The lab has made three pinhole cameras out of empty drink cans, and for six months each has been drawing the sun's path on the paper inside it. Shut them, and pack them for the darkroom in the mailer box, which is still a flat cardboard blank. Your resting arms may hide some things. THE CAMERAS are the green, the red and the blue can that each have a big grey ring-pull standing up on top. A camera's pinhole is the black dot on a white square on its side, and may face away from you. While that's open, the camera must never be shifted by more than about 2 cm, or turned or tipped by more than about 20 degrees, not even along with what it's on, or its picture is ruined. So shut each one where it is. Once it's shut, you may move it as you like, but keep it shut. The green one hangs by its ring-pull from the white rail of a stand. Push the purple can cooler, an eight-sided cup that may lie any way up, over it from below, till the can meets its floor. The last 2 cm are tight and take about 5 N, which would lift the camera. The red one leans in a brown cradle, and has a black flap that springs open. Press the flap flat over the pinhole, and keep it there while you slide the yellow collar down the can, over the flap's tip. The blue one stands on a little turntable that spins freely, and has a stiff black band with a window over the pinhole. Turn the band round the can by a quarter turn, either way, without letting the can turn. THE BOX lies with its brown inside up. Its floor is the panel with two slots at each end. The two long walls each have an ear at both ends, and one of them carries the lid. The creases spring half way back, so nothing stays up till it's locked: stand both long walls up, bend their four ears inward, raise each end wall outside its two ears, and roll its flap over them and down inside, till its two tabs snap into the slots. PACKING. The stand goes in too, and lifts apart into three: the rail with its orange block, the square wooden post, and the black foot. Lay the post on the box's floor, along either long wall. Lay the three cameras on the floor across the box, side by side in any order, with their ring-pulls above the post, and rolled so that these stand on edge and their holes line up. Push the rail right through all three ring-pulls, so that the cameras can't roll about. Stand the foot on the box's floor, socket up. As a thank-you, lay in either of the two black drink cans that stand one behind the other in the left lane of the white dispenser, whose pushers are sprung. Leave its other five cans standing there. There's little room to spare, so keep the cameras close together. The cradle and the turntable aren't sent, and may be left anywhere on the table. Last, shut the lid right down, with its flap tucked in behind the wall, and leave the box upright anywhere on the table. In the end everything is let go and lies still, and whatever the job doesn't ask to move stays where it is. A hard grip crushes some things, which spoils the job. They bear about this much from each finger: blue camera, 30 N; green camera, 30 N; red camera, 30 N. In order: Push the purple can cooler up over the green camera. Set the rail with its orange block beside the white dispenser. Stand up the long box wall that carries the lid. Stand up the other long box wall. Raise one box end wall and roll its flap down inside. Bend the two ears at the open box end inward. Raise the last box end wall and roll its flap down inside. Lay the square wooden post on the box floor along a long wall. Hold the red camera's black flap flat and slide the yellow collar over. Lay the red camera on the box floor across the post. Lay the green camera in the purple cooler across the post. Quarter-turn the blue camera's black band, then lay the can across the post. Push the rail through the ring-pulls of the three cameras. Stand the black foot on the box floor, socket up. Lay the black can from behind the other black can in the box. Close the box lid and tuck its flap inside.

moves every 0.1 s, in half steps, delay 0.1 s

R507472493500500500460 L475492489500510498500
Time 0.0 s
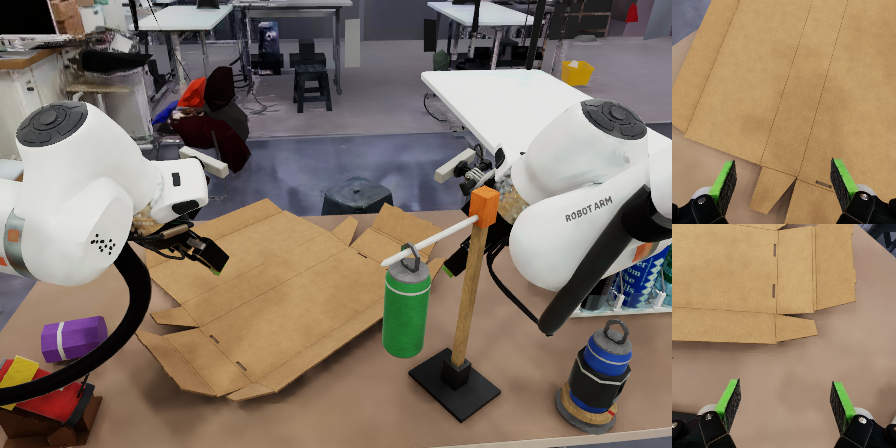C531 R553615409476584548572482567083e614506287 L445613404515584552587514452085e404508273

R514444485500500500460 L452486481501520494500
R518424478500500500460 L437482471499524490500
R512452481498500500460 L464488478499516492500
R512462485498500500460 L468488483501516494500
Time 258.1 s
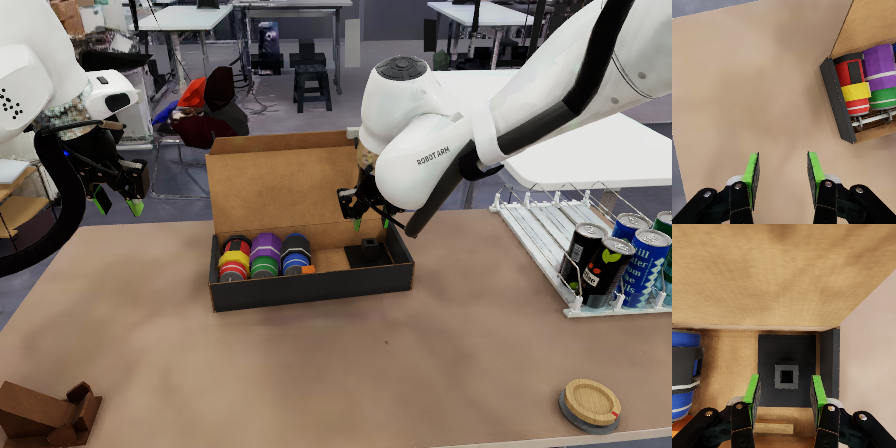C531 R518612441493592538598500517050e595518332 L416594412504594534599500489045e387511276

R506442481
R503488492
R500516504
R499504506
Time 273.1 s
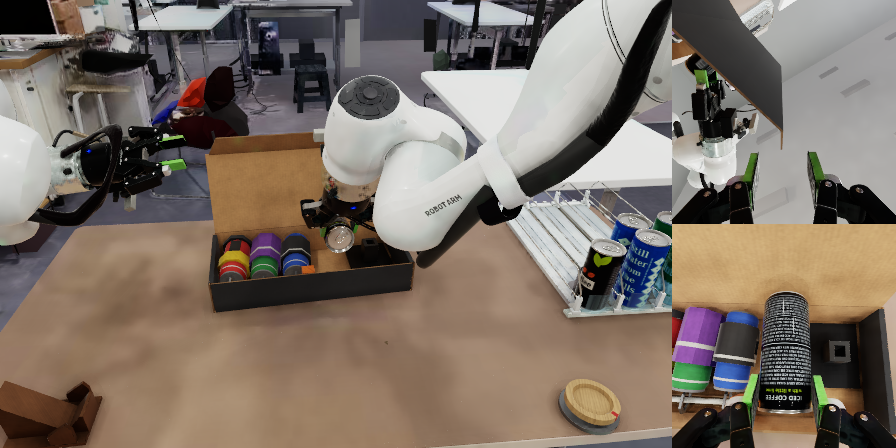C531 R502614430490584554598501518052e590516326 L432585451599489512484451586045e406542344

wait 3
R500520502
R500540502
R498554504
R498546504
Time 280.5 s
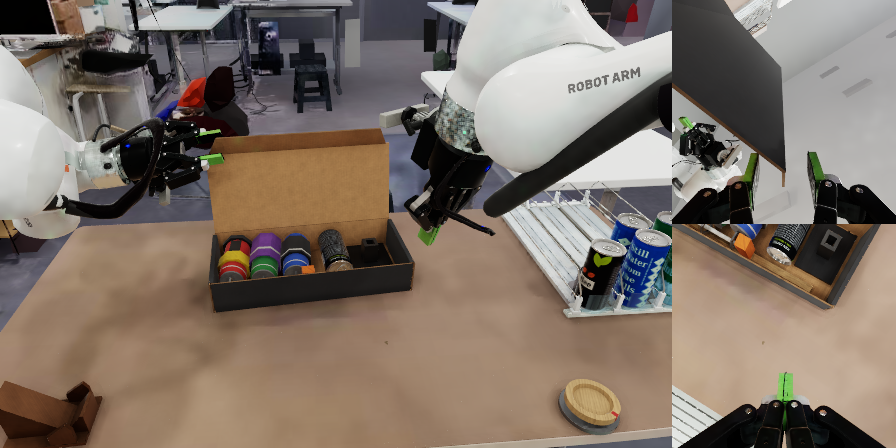C531 R534594391484596521578499562000e622506289 L449583452599489512484450585045e412538342

R509496491494492499500
R506498497
hold
hold
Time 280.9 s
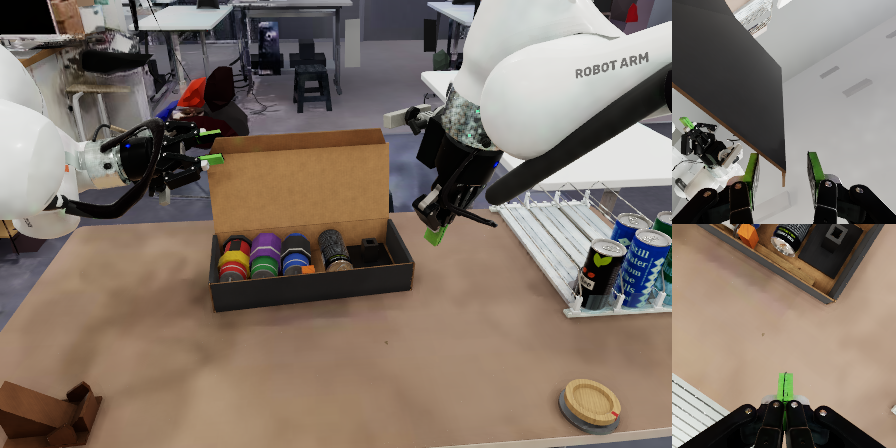C531 R535594390483597519577500564000e622507289 L449583452599489512484450585045e412538342

hold
hold
hold
L500500500502500500460
L500500500502500500460
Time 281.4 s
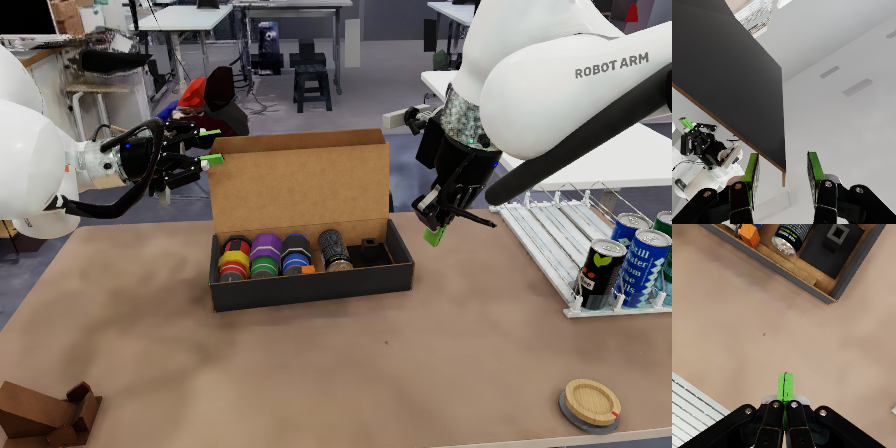C531 R535594390483597519577501564000e622507289 L449583452599489512484449585042e412538342

L500500500500502500460
L500500500500500500468
L498500502500500500478
L498502502500500500488
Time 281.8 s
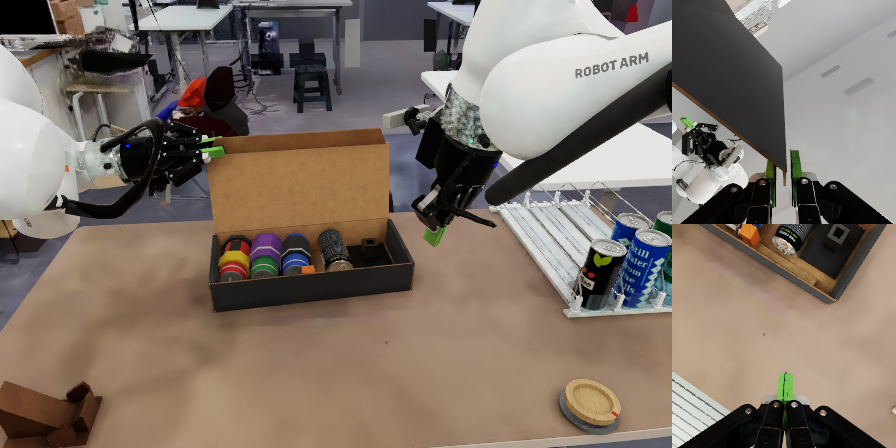C531 R535594390483597519577501564000e622507289 L449583452599489511485449585004e412538342

hold
hold
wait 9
L503502486516500504497
L505502472533500507497
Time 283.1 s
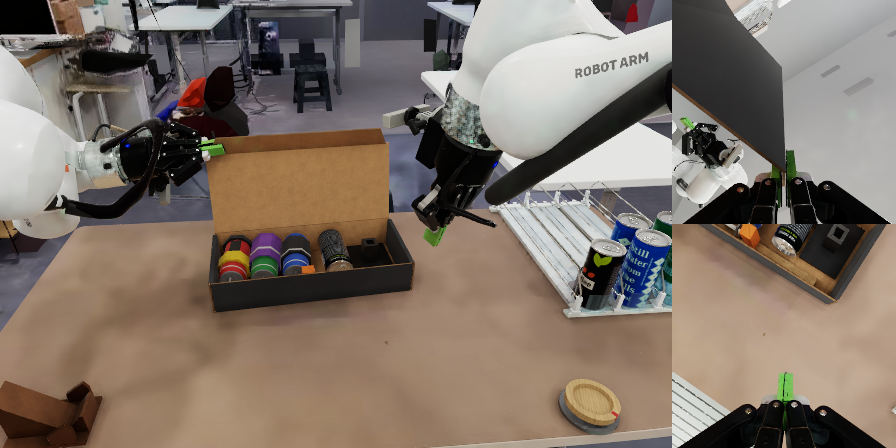C531 R535594390483597519577501564000e622507289 L449583451599489510485442580004e412537341

L506502460537500508497
L508504461535500508497
L506506462537500508497
L506506464537500508497
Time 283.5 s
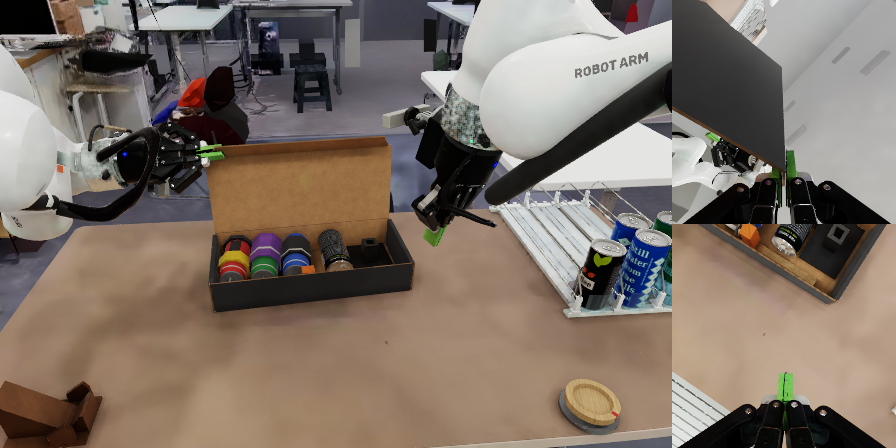C531 R535594390483597519577501564000e622507289 L450583445599492508488423563004e412534338

L506508464535500508497
L506510464535500508497
L505510466537498508497
L505512466537498508497
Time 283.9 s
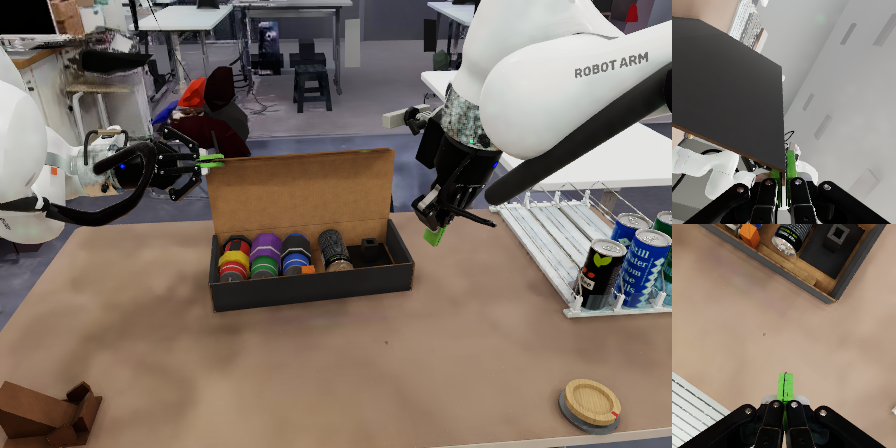C531 R535594390483597519577501564000e622507289 L452585437600495506493407536004e413530334

L505514468537498508497
L505514468537500508497
L505516470537500508497
L505516470537498508497
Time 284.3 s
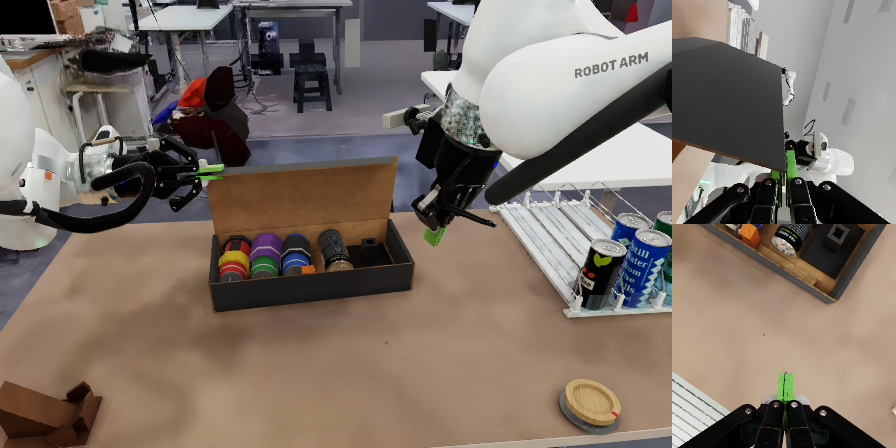C531 R535594390483597519577501564000e622507289 L453587431600498504497401511004e413528331

L505518472537498508497
L505518472537498508497
L505518474535498508497
L505520474535498508497
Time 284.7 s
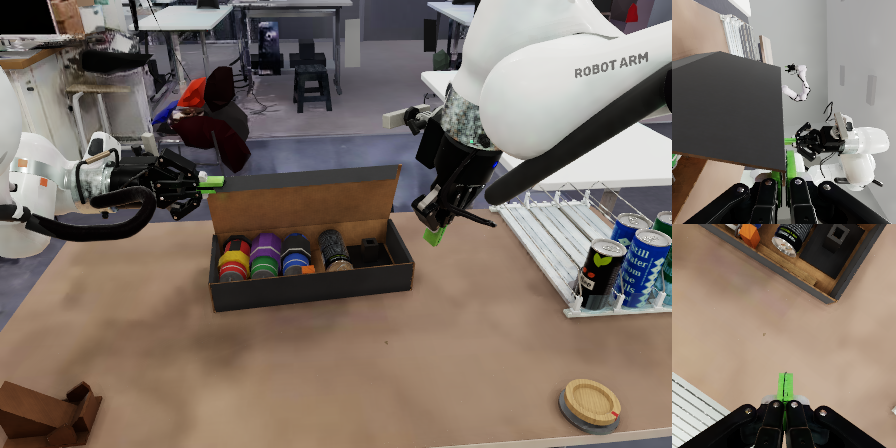C531 R535594390483597519577501564000e622507289 L454592425600501505502402479004e414524327

L504520476537498510497
L504520478537500510497
L504522478537500508497
L504522478537500508497
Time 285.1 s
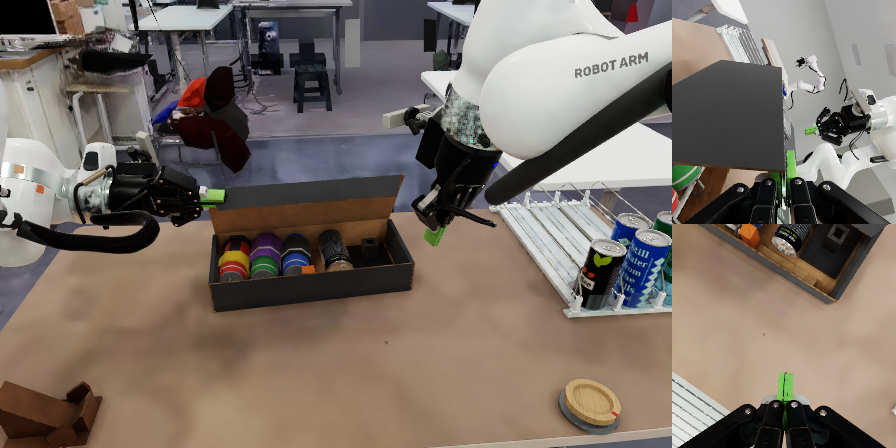C531 R535594390483597519577501564000e622507289 L454595421600505506507411456004e414522325

L504522480537498508497
L504522482537498508497
L504524482537498508497
L504524484537498508497
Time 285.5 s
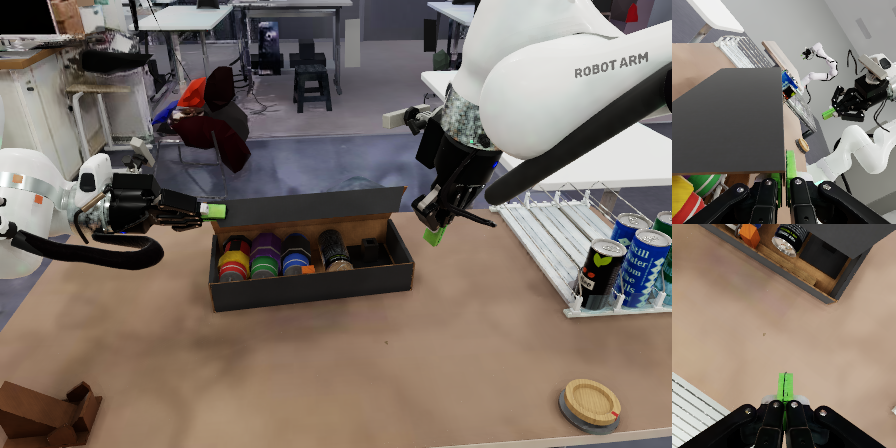C531 R535594390483597519577501564000e622507289 L455600417599508508511427432004e414521323

L503524486537498508497
L503524486537500508497
L503524488537500508497
L503522488537498508497
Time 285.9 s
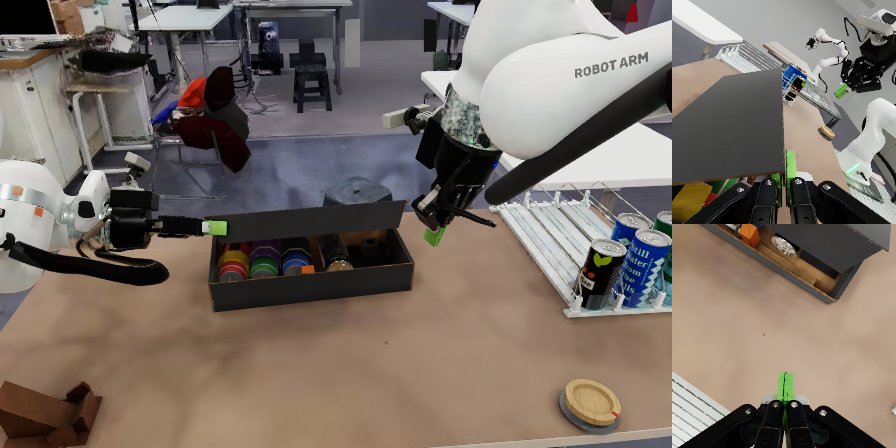C531 R535594390483597519577501564000e622507289 L455606415599511510514450415004e414520321

L503522488538498506497
L503522490538498506497
L503520492538500506497
L503520492538500506497
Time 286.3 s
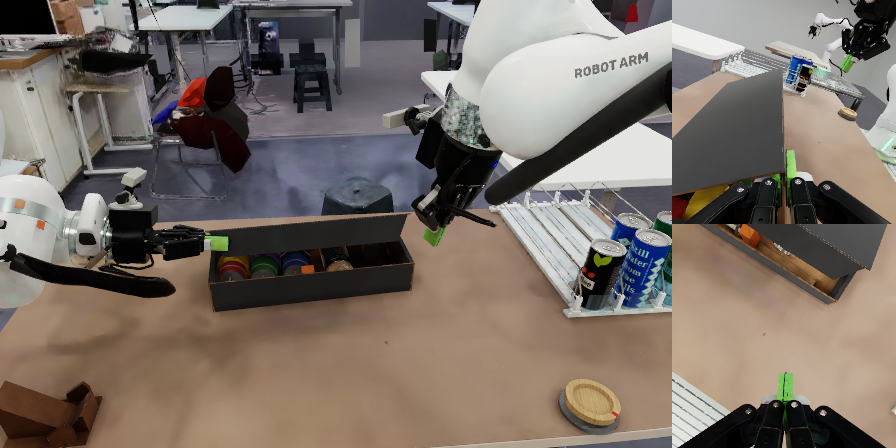C531 R535594390483597519577501564000e622507289 L456611413598512514517477404004e414520321

L503526488532500505497
L503528488524498504497
L503522490520500502497
L503516494516500502497
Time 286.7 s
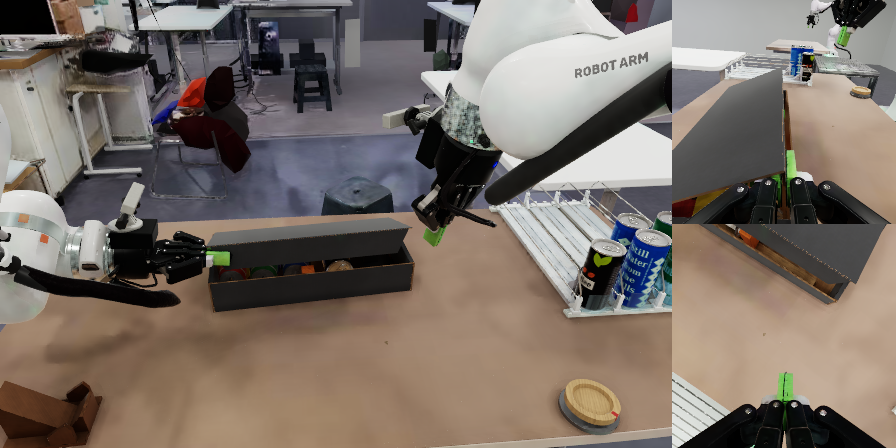C531 R535594390483597519577501564000e622507289 L456618411598513517517498401004e415521322

L502512496512500501497
L502510496510500501497
L502508496508500501497
L502508496506500501497
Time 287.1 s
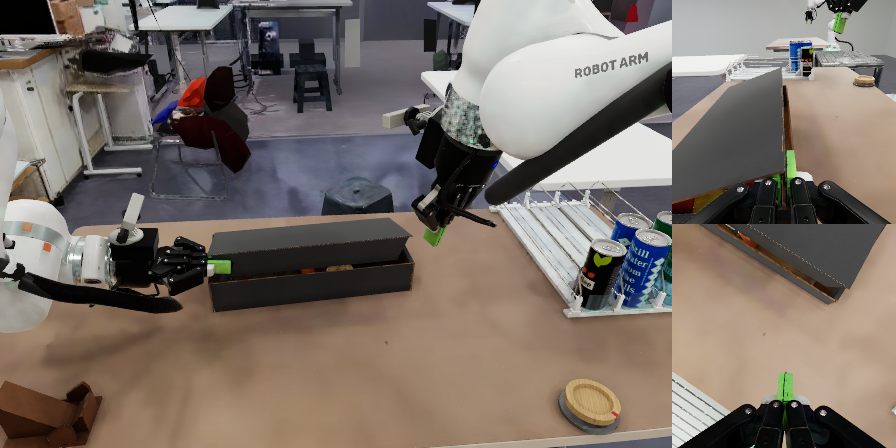C531 R535594390483597519577501564000e622507289 L456620410598513517517505402004e415522324

L502510496508500501497
L502510496508498501497
L502504498
hold
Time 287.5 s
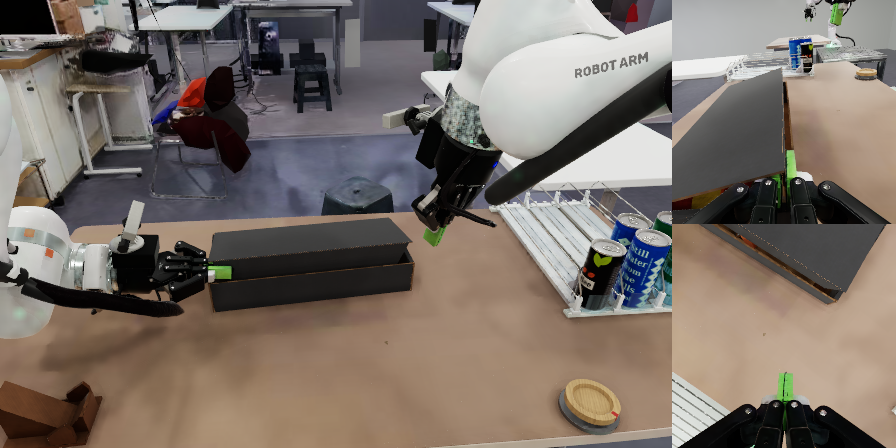C531 R535594390483597519577501564000e622507289 L456622410597513518517509402004e415522324

L502496498
L502496498
L502496498
L502496498
hold
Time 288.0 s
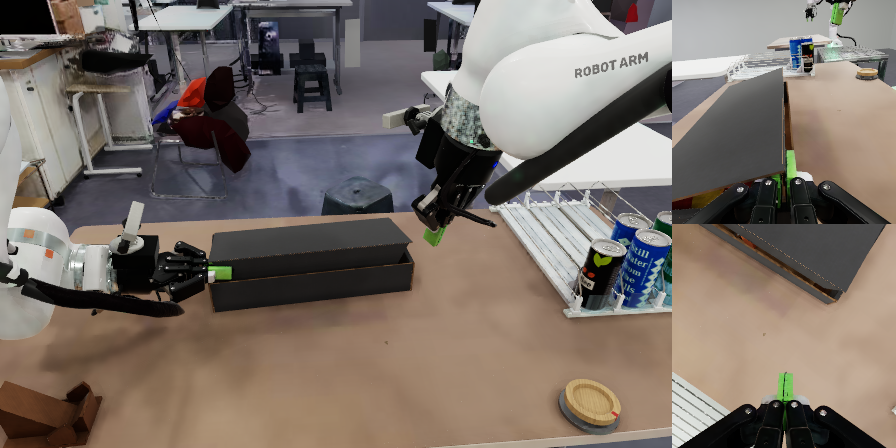C531 R535594390483597519577501564000e622507289 L456622410597513519518509402004e415522324

hold
hold
R481506524
R465512547
R456518558
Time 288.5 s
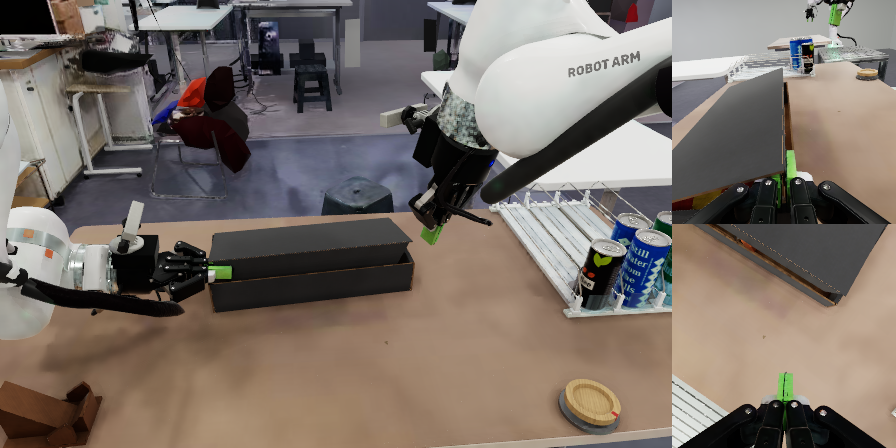C531 R530596396484597519577500564000e617506294 L456622410597512519518509402004e415522324

R460516556
R462508552
R463510550
R460514552
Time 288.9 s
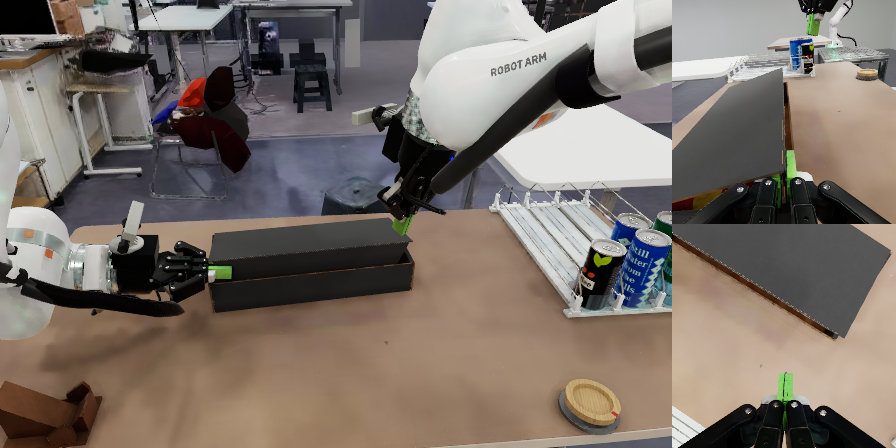C531 R523598406484597519577501564000e607507303 L456622410597512519518509402004e415522324

R460514554
R462510554
R460514554
R460516552
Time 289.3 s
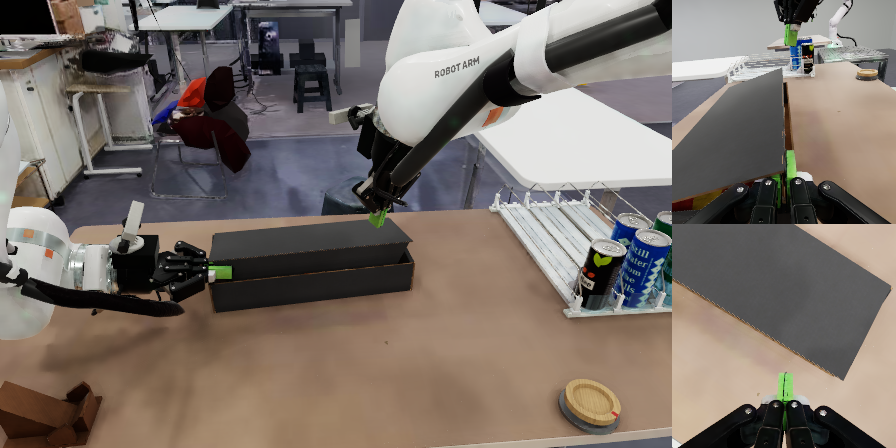C531 R514602418483597519577501564000e597510314 L456622410597512519518509402004e415522324

R465516547
R477524532
R488528517
R493528509
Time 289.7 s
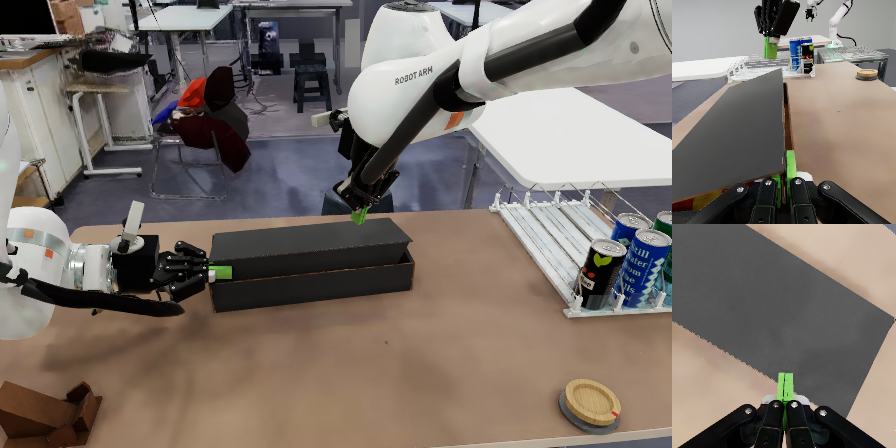C531 R510607424484597518577501564000e591514320 L456622410597512519518509402004e415522324

R495522508
R498518502
R500516500
R500514500
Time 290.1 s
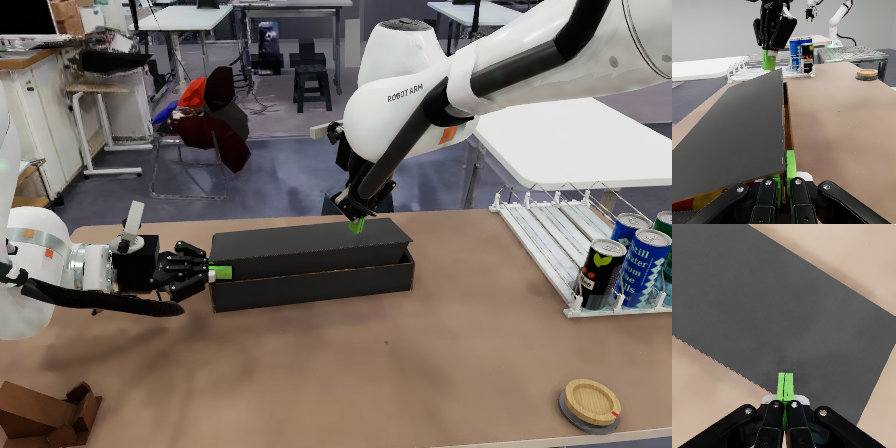C531 R509612425484597519577501564000e589515322 L456622410597512519518509402004e415522324

R500512500
R498512500
R498514500
R500510500
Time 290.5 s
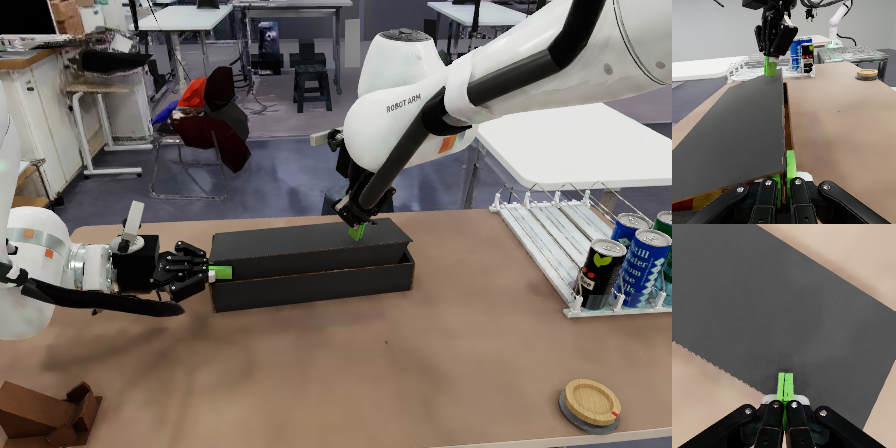C531 R509614425484597519577501564000e589515322 L456622410597512519518509402004e415522324

R500504500
hold
hold
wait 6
L500500502500500500514
